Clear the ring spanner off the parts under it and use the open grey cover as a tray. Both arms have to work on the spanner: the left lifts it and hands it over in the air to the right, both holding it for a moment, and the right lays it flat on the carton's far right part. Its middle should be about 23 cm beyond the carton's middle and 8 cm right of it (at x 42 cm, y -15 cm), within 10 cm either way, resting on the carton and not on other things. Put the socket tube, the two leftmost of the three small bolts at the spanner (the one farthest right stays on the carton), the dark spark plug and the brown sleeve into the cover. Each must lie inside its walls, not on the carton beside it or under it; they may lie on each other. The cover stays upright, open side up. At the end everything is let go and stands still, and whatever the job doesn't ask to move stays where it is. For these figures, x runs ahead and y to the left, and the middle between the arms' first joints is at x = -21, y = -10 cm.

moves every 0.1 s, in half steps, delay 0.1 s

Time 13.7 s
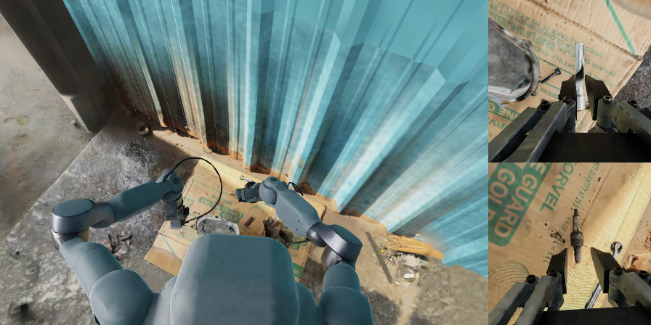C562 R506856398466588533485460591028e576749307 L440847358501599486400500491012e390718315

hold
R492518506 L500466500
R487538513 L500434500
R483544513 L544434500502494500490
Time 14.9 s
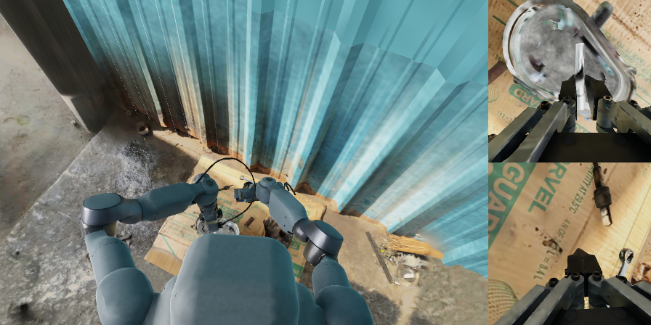C562 R503866402466588533486460591000e563749311 L474848355505599487403501475012e406727323

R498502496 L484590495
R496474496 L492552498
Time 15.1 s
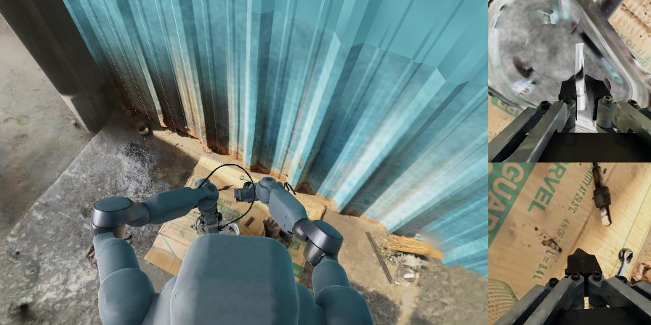C562 R503866402466588533485460591000e564749311 L473859355504599486403500475012e410731323

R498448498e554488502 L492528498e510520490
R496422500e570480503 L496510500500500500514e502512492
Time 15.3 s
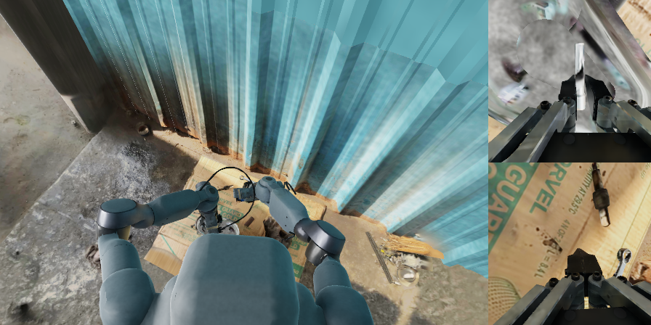C562 R503863402467588533486461591000e567748311 L473863355503599486403500474012e412733322

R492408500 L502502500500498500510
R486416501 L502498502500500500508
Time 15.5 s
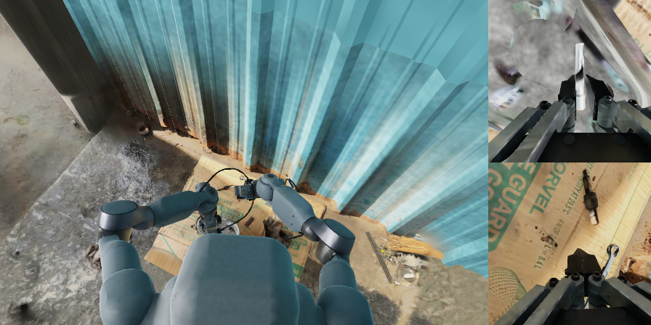C562 R504855402467589533486461591000e573746311 L472864354503599486403499474016e412734322

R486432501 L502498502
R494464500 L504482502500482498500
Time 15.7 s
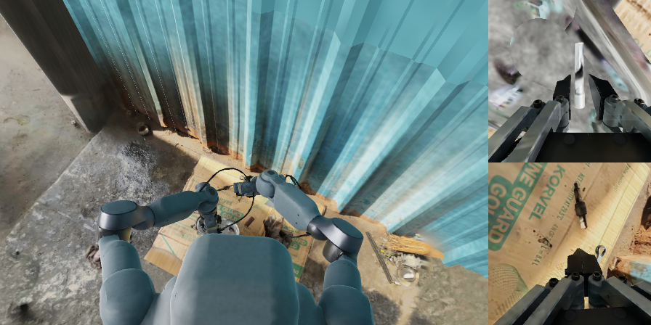C562 R503848402467588533485461591000e578745311 L472864354503599486403499474021e412734322

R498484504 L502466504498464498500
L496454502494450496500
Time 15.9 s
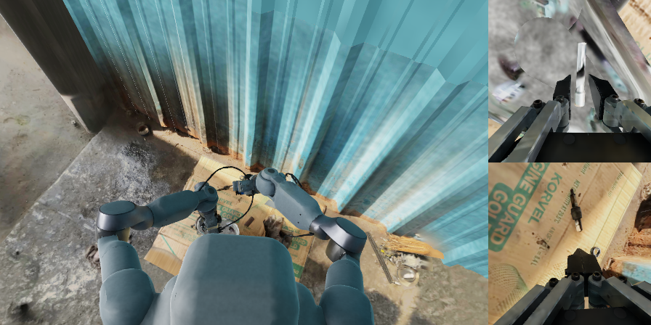C562 R502845402466588533485460590000e579744311 L472862355504599486406499466021e411734321

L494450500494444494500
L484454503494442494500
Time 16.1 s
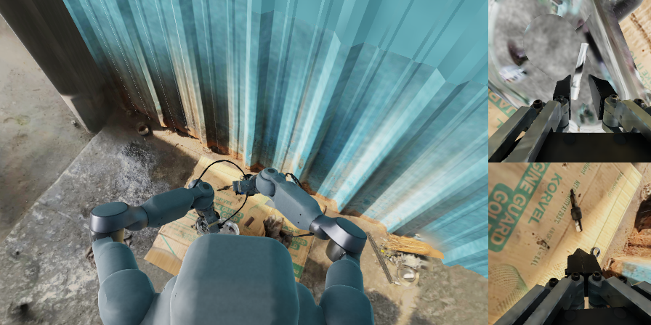C562 R502845402466588533485460590000e579744312 L471858355508599485414500449021e407733319

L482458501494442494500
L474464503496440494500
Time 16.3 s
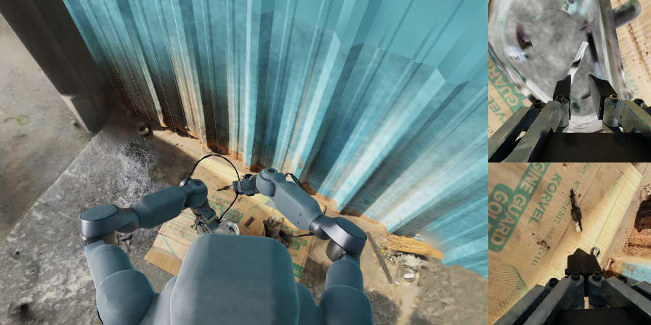C562 R502845402466588533485460590000e579744312 L469853355513598485427500431021e401732316

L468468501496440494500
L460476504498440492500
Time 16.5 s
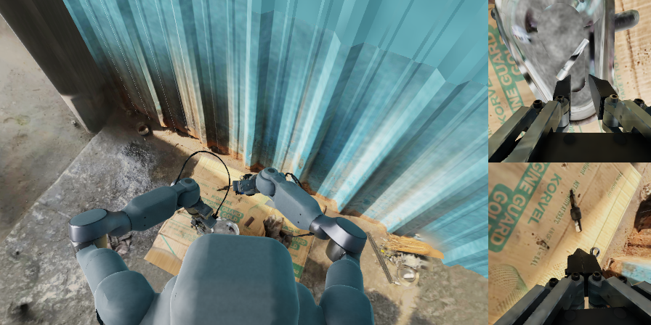C562 R502845402466588533485460590000e579744312 L466850356518597487444499417021e396731311

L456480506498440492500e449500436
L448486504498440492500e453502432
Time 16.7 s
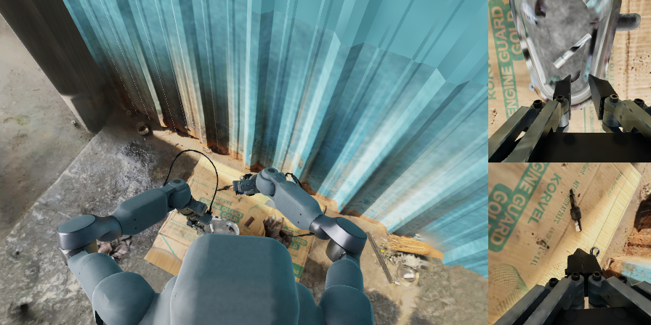C562 R502845402466588533485460591000e579744312 L462848356523597491463500407021e391730306

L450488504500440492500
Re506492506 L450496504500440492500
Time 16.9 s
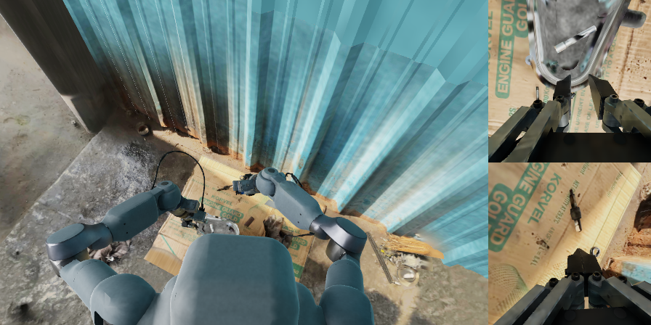C562 R502845402466588533485460591000e579744312 L457847357527596495485500401021e386730299

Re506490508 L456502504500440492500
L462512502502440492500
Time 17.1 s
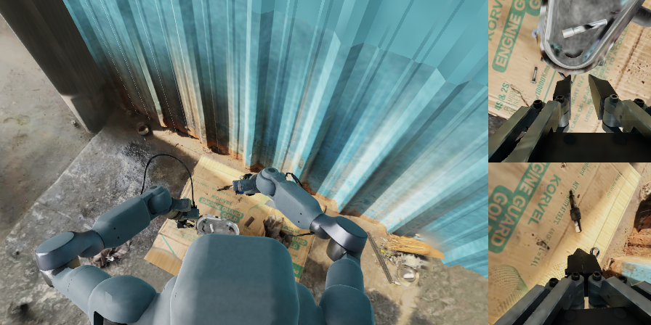C562 R502844402466588533485460591000e580743312 L452846358530595502507500400021e382730293

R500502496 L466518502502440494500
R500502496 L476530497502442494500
